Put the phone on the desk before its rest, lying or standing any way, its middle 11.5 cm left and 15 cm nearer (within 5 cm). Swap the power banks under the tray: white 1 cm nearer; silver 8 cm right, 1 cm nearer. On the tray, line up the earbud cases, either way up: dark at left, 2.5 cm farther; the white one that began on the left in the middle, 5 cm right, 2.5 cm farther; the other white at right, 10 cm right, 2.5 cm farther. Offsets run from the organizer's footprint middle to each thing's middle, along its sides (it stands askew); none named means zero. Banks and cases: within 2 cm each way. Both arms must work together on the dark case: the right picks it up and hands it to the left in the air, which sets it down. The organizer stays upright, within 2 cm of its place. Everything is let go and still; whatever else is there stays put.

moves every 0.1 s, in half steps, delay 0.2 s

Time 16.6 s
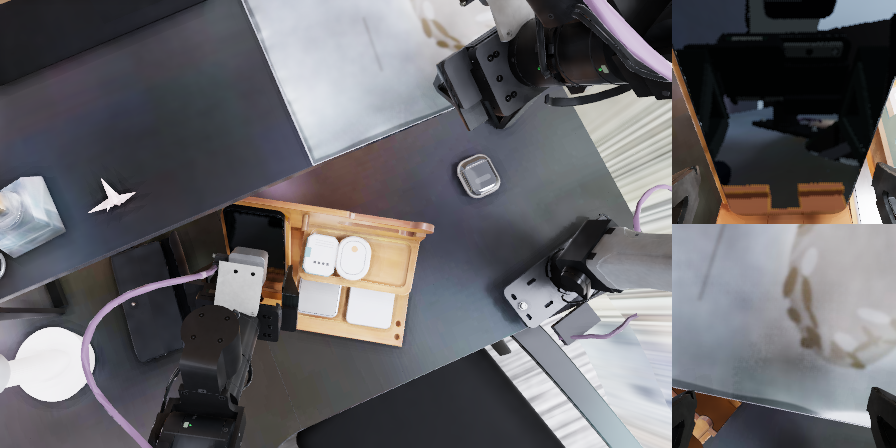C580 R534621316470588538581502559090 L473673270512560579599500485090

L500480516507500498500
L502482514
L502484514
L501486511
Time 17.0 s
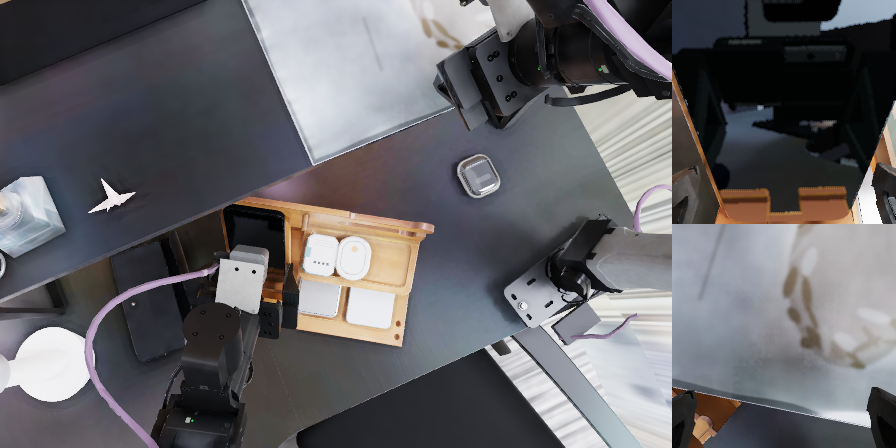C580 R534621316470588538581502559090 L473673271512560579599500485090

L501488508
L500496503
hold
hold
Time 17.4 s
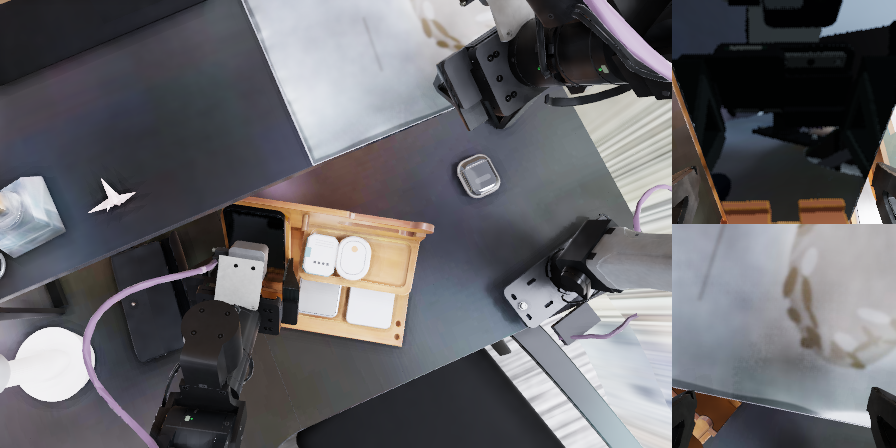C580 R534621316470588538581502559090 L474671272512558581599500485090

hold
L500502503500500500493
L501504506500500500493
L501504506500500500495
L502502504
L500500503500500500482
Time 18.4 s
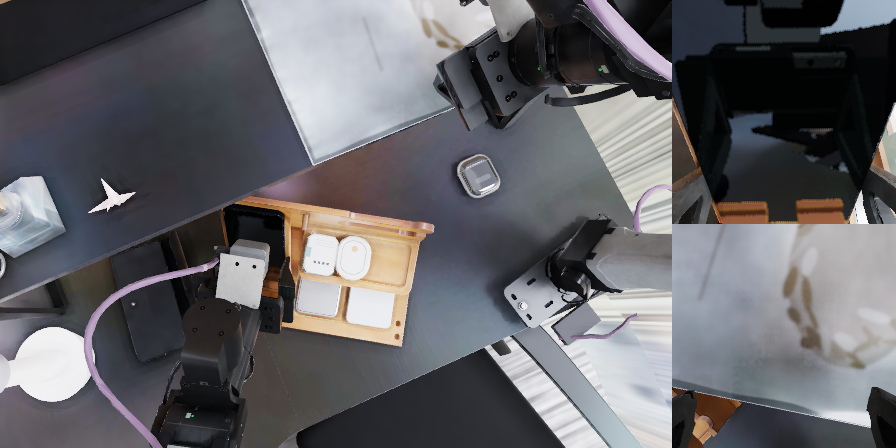C580 R534621316470588538581502559090 L474671273513558580599499484076

L497466495531500497490
L496460489539500496490
L497454485543500494490
L497450488543500494490
L496446489543500494490
L497436488546500493490
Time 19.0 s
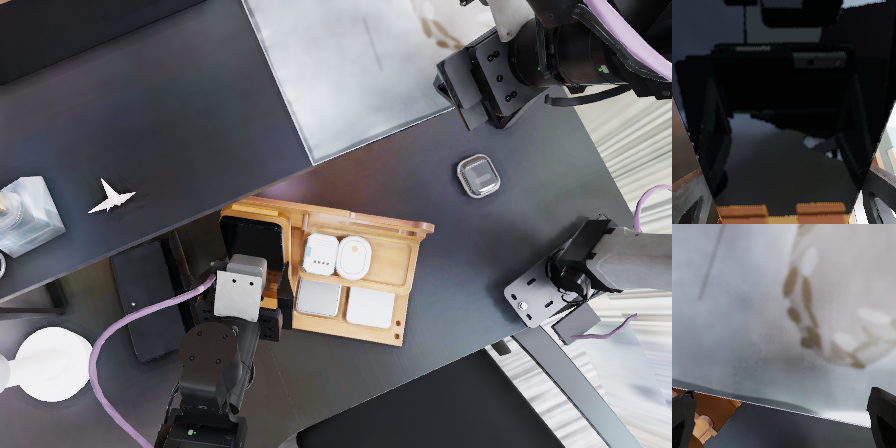C580 R534621316470588538581502559090 L474670271514547587599500484076

L496428486549500493490
L496434486543500494490
L496438489541500494490
L498442496534500496490
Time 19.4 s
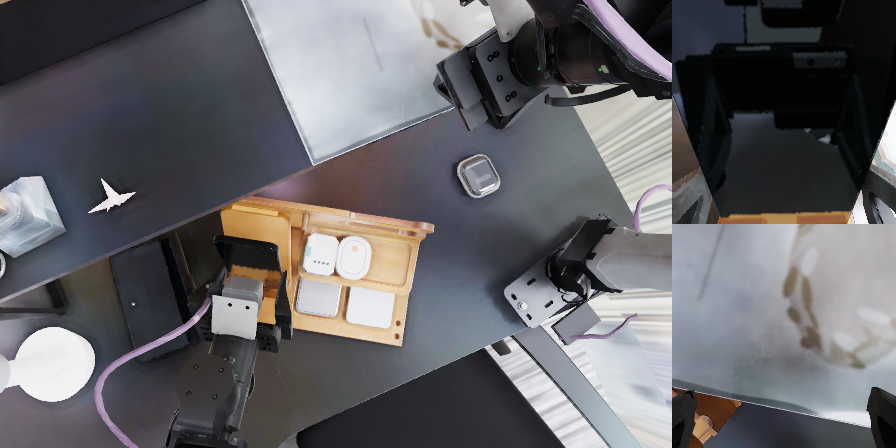C580 R534621316470588538581502559090 L473668267515536592599500484076

L497450500528500497490
L497458500522500497490
L498466499517500498490
L497472498514500498490
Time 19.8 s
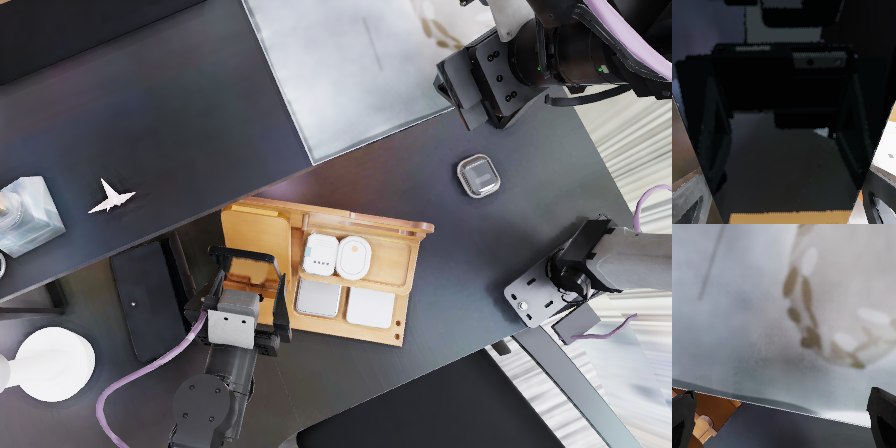C580 R534621316470588538581502559090 L473664267515527595599500484076

L497474498514500498490
L497474498511500499490
L500476500511500499490
L502482501508500499490
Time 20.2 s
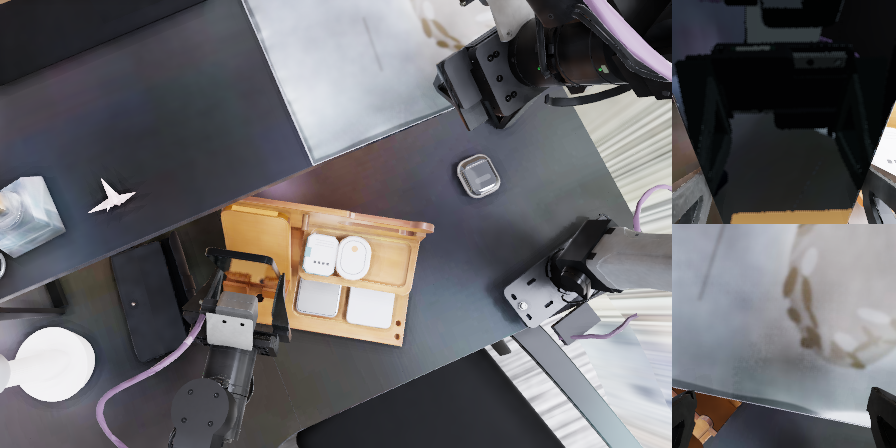C580 R534621316470588538581502559090 L473663266515524596599500484076

L502490501
L501500498
L501504498
L501506498
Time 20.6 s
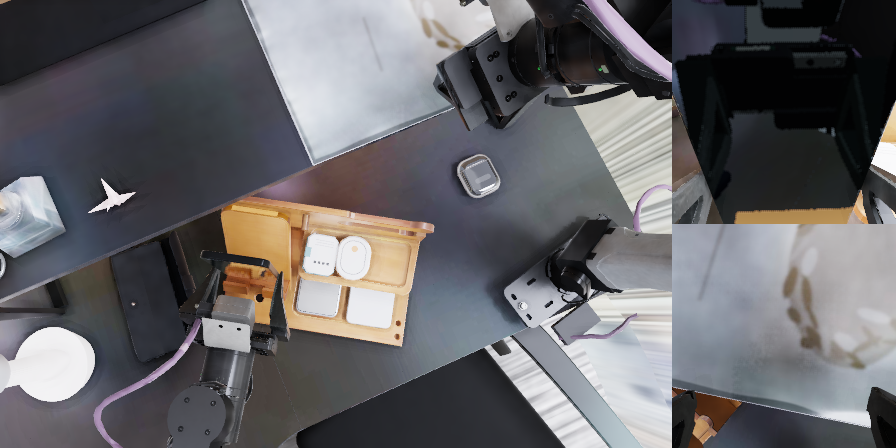C580 R534621316470588538581502559090 L473660267515519597599500485076

L501504498
L501504498
L501504498
L500504500
L500504500
L500504500
L500504500
L498504499
L500504500
L500504500
L500504500
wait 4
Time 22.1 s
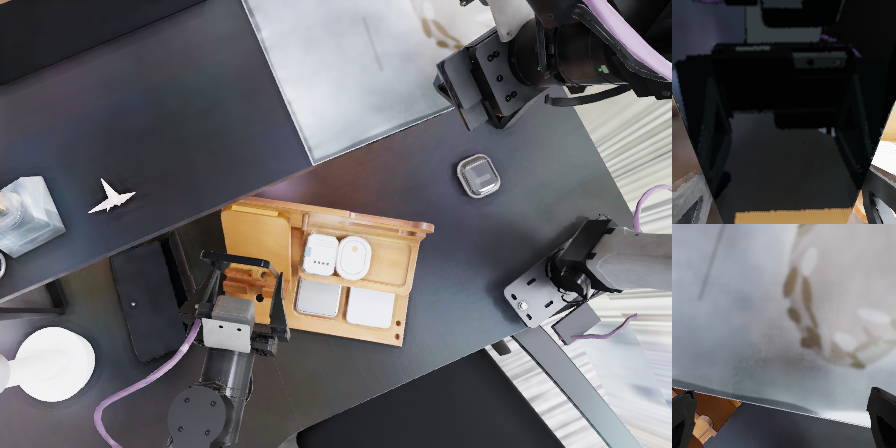C580 R534621316470588538581502559090 L473660266515520597599500485076

L495510483492500501490
L493520467483500502490
L493512467479500504490
L494506475476500504490
L496514479471500505490
L495516481467500507490
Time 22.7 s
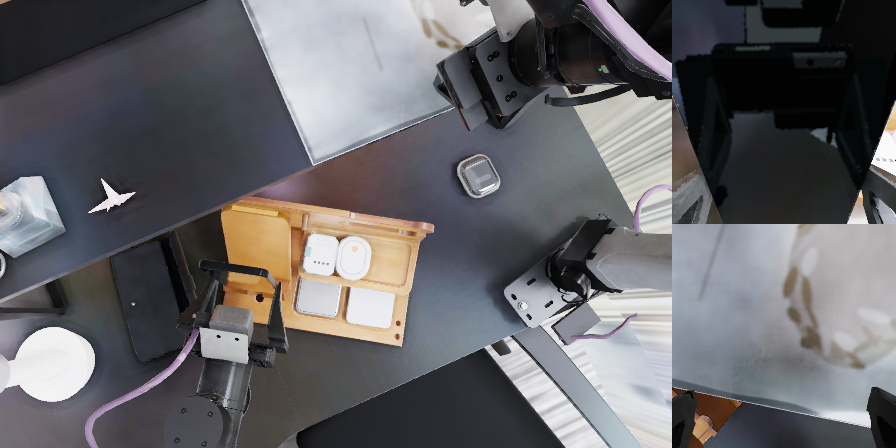C580 R534621316470588538581502559090 L472660263515523596599500485076

L493516477465500508490
L492516471461502510490
L487524459452502518490
L481530447444504525490
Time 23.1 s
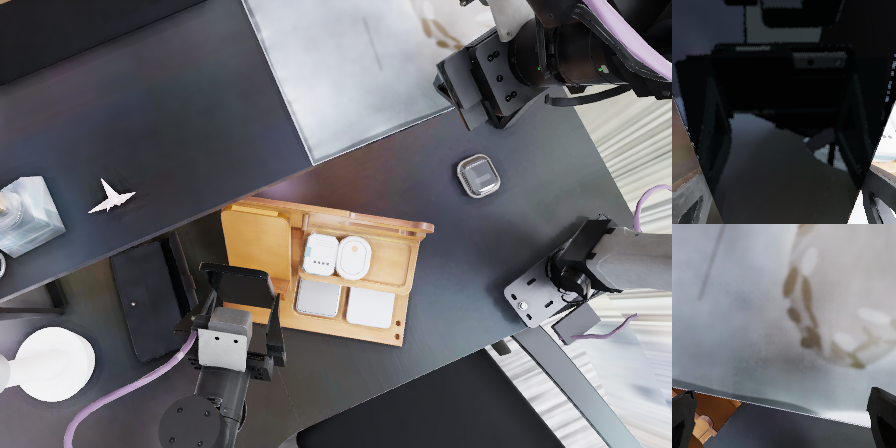C580 R534621316470588538581502559090 L472661259514538591599500485076

L475552426430508536490
L467574407415512545490
L461590389404518546490
L459594378399524547490
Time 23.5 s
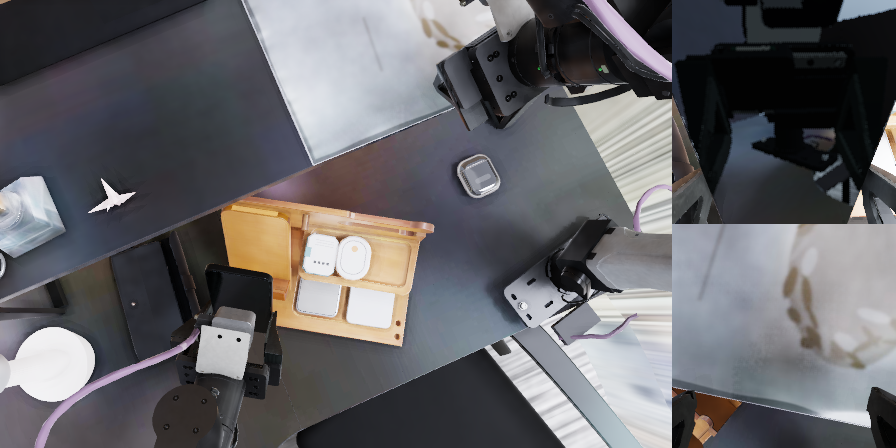C580 R534621316470588538581502559090 L471664253512558580598505482076

L455586367397528543490
L456574363396532537490
L454550369398530531490
L455532377400530525490
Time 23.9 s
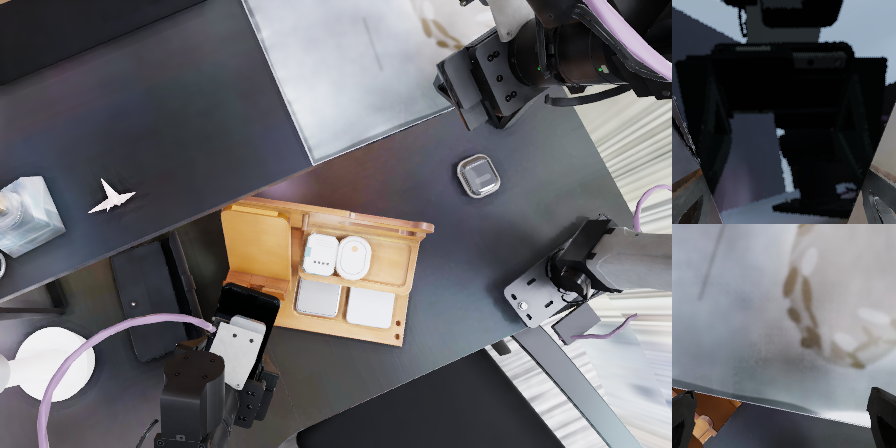C580 R534621316470588538581502559090 L466677239503589545594513467076

L462536410418520516490
L467546438434512512490
L477552451455506505490
L487548459472504503490
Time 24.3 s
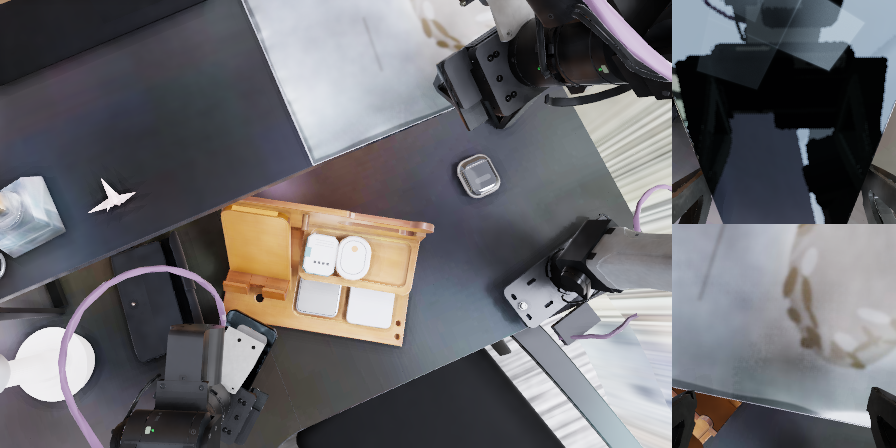C580 R534621316470588538581502559090 L460687227494600501588506453076

L496532466483502499490
L504528460481502498490
L502518458481500498490
L502510458481500498490
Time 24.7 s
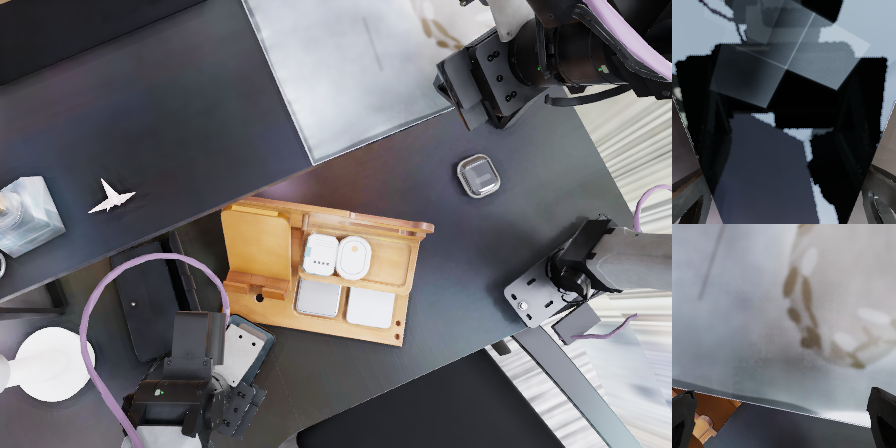C580 R534621316470588538581502559090 L458693226493600496588504452076

L502504458483502499490
L502502458481502498490
L501502457480502499490
L501502457480502499490
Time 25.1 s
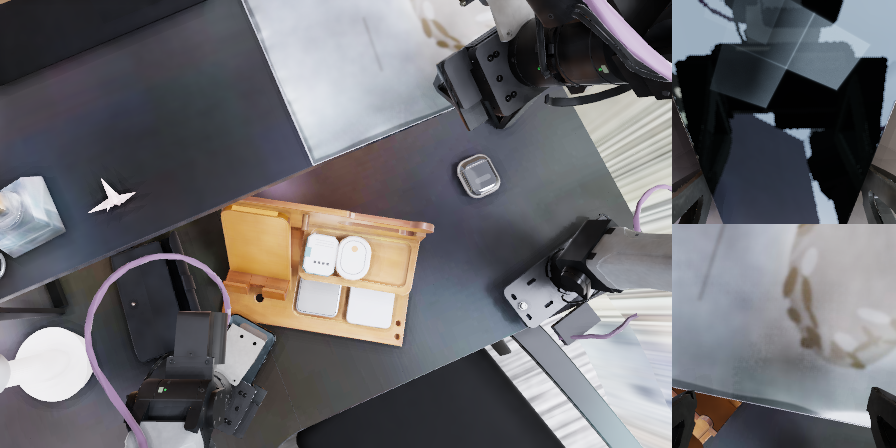C580 R534621316470588538581502559090 L458694226493600496588504452076

L501502457480502499490
L501502460483500499490
L502502468486500499490
L502500478490500500490
